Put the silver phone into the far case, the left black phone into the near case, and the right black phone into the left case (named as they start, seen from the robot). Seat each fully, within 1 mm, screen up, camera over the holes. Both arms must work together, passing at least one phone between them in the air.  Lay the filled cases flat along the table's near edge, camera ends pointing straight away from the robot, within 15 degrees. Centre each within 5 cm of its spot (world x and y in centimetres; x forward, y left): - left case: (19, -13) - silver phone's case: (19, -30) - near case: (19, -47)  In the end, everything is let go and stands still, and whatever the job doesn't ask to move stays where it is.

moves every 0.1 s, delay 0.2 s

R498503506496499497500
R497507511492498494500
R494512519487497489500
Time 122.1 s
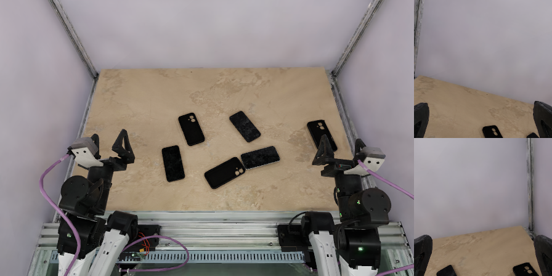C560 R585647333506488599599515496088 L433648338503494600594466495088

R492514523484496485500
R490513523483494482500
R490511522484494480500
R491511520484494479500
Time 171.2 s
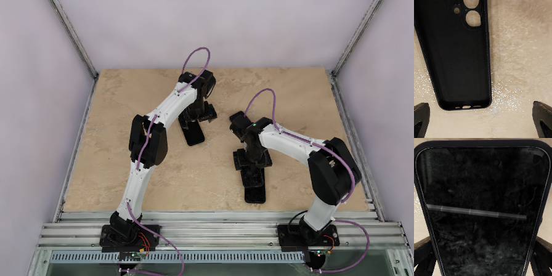C560 R535726345502600497599499511076 L486721391501600503595498531087

R463490495503506502490 L481520515496497502500
R465492493502507501490 L485518508496498502500
R466493492502508501490 L494514501496499502500
R458492490502508501490 L500512499496500501500
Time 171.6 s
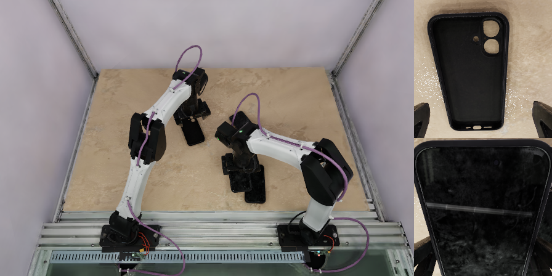C560 R525726340501600498600499509076 L480724396501600502594499534087

R465492492502506501490 L500512499496500501500
R468496492502506501490 L500512499496500501500
R474499494502507501490 L500513497496500501500
R473502495502507501490 L499510497497500501500
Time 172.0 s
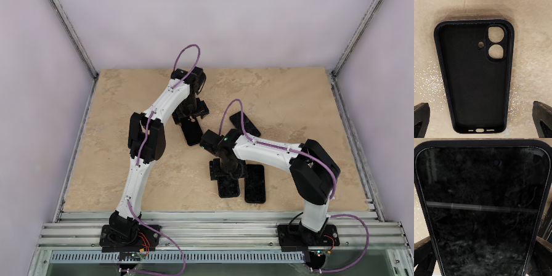C560 R514727336501600498600499507076 L480725397501600501594499534087

R476499498502506502490 L500503498
R479501502503505503490
R483501506503505504490
R485503508503504504490
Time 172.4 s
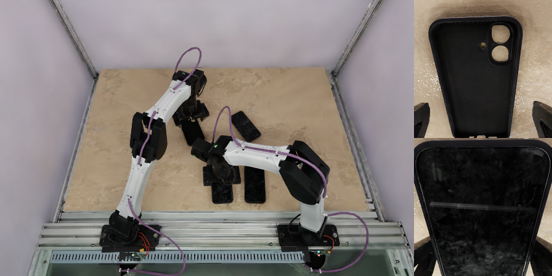C560 R509731332503600497600497503076 L480727396499600499594501534087

R488504507503503503490
R490504506502502503490
R492504505502502502490
R494505504502502502490
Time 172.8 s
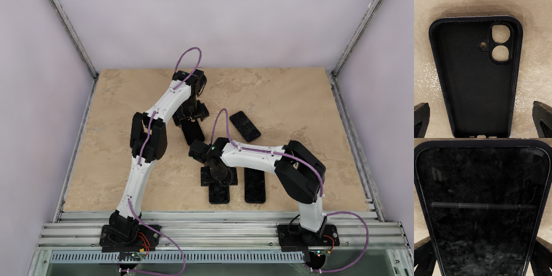C560 R507733333501600498600499502076 L480727396499600499594501534087

R496506503
R498506502
R498504502
R498501502
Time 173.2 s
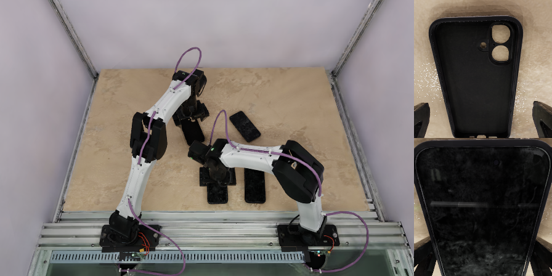C560 R506735333500600499600500501076 L480727396499600499594501534087

R498500502
R498499502
R499499502
R499499502
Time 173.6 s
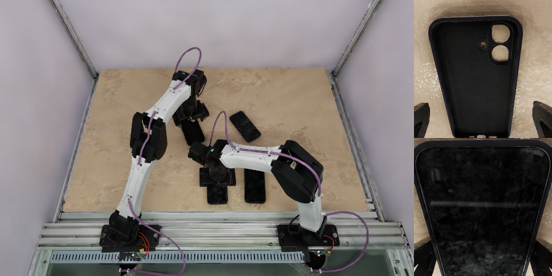C560 R506736334500600499600500501076 L480727396499600499594501534087

R499499502
R499499502
R499499502
R499499502
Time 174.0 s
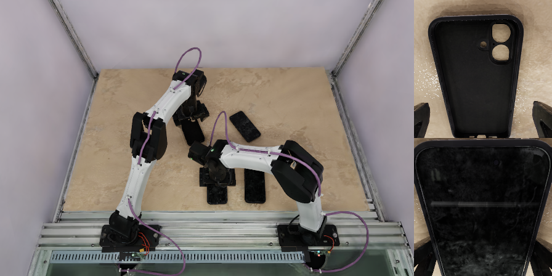C560 R506736334500600499600500500076 L480727396499600498594501534087

R499499502
R499499502
R499499501
R499499501501500500514
R499499501501500500514
R499499501500500500513
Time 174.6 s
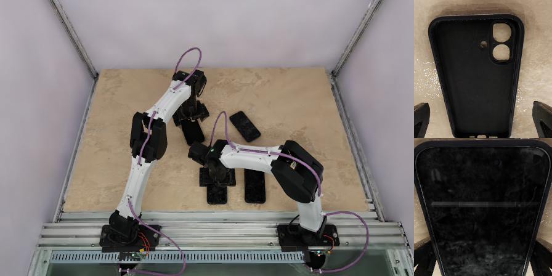C560 R506736334500600499600500500076 L480728396499600498594501534087

R499499501
R499499501
hold
R499489501
R500479501
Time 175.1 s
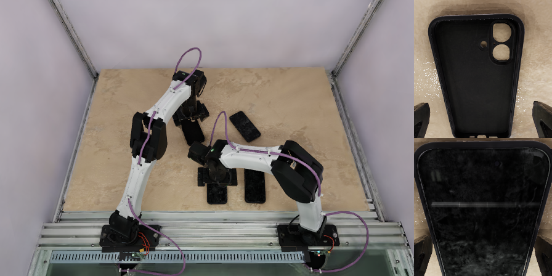C560 R506735334500600500600500500088 L480728396499600498594501534087

R504473505499498499500
R510470509499496499500
R517473521499493499500
R523475531499491499500
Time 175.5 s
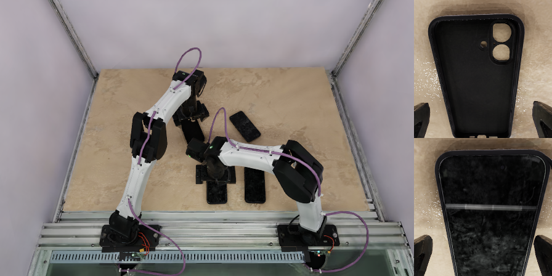C560 R504731335499600500600501500088 L480728396499600498594501534087

R521480526499492499500
R522485528499490499500
R522491527499487499500
R522493531499486499500
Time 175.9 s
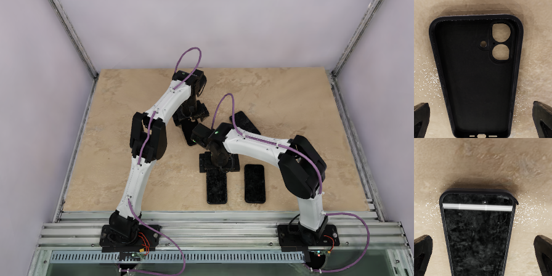C560 R509725345499600501600501504088 L480727396499600498594501534087

R524496538498486499500 L499503499
R525500540498486498500 L499505498
R525502537497485498500 L499507498
R525501536497484498500 L500507501
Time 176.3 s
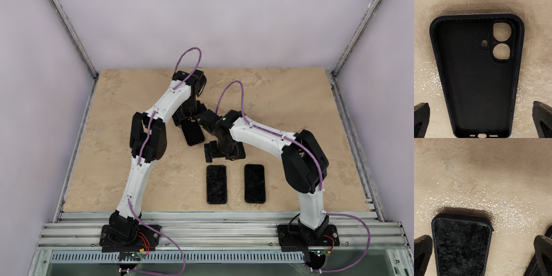C560 R514723357498600502599502513088 L480728395499600497594502534087

R524500536497484498500 L501507503502499499500
R523499536498485499500 L501507504
R524500536498485499500 L501507504
R525501535497484498500 L502506504
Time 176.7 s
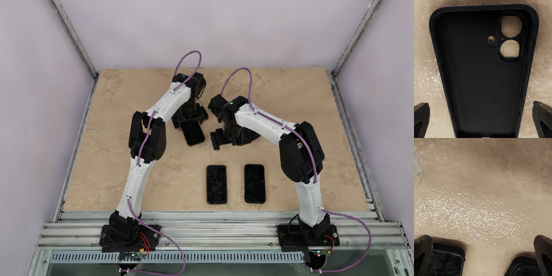C560 R519724371499600502597501524088 L479730394499600497594502534087

R524501535497485498500 L501506503
R525503536497485498500 L501506503
R525505531496485498500 L501505503
R523505527496486498500 L502504504
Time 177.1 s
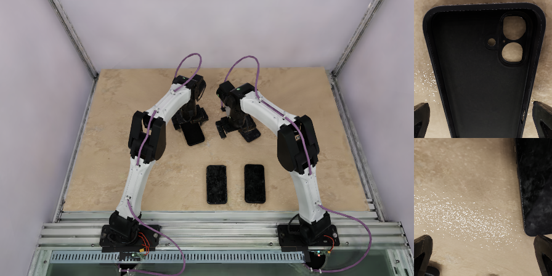C560 R524724383499600503595500533088 L479732394499600497594502534087

R520504520496488498500 L501504503
R517504514496489499500 L501504503
R514504509496491499500 L501504503
R513505508497492499500 L501503503
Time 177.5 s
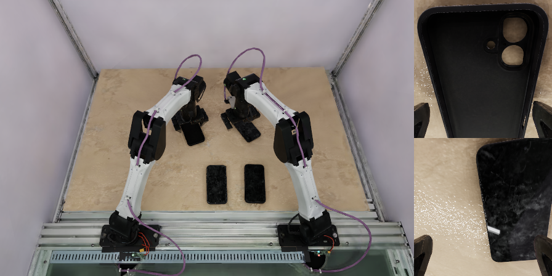C560 R530725394499600502591500542088 L479734394499600497594502534087

R512505506497494499500 L501503503
R511505505497495500500 L501504503
R511503505497495500500 L501504502
R510503506497496500500 L501505502
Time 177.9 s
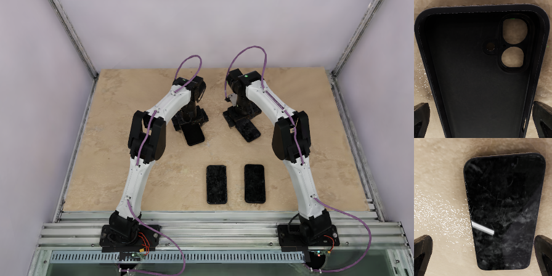C560 R532727397500600502588499547088 L479734394499600498594501534087

R510503506497496500500 L501505502
R509503503497496500500 L501505501
R509503499497497500500 L501505501
R507501497497498500500 L500505501
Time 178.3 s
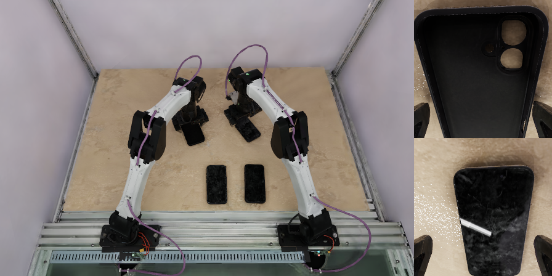C560 R533728400500600502587499549088 L479734394499600498594501534087

R506500497497498500500 L500504501
R506500497 L501503501
R506500498 L500503501
R505501498 L500503501
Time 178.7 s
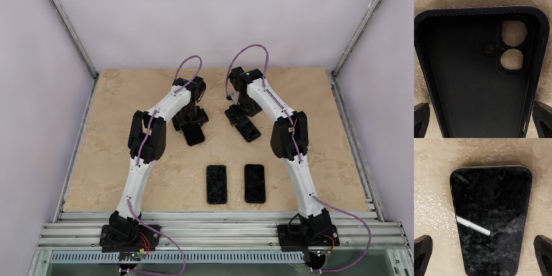C560 R533727400500600501586499550088 L479734395499600499594501534087

R503501498 L500503501
L500503500
R498500499 L500503500
R498500499 L500503500
